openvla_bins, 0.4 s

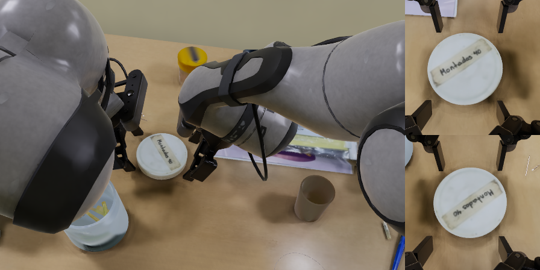R -27 51 1002, -47 49 73, 11 -79 60, 88. L -139 36 1010, 37 59 72, -10 79 -60, 88. Camera 857, 6 -59 -81

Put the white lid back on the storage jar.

128 128 128 128 128 128 255 128 128 128 128 128 128 255
